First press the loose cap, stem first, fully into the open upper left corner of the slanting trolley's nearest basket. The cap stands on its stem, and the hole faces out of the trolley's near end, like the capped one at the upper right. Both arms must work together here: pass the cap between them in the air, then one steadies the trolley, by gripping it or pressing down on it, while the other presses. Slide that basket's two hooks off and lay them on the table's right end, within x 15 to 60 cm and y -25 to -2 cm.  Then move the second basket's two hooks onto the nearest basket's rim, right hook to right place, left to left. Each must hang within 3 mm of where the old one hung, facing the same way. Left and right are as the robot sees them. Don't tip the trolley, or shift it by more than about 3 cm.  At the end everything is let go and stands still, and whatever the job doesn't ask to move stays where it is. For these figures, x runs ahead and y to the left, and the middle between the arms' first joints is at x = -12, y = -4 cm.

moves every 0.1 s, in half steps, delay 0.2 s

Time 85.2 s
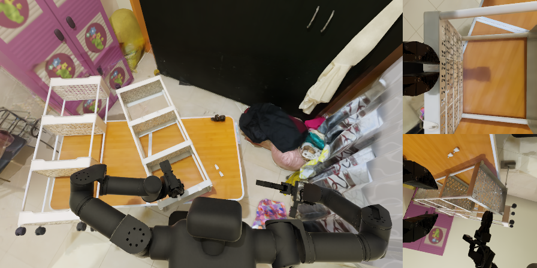C567 R573784303408526528469406485046e642697241 L472805289505599491591499542015e391710279

L502448494500500500513
L503428502501500498522
L504420505501500498516
L503450509503500499510
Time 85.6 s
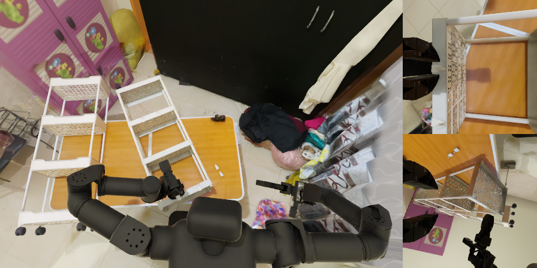C567 R573784303408526528469406485046e642697241 L471797287504599489591501542029e390708278

L503484509
hold
hold
hold
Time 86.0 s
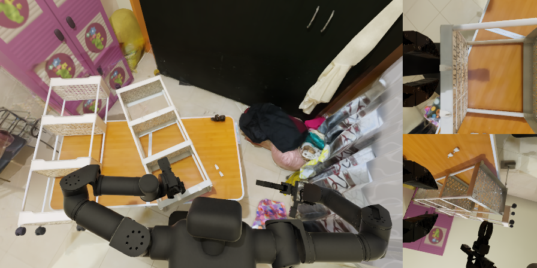C567 R573784303408526528469406485046e642697241 L472791288504599490591500542039e389705277

hold
hold
hold
hold
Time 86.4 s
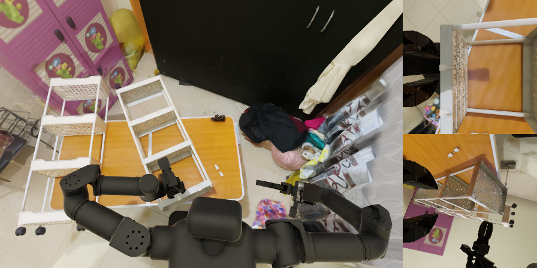C567 R573784303408526528469406485046e642697241 L472791289504599490591500542039e389705277

hold
hold
hold
hold
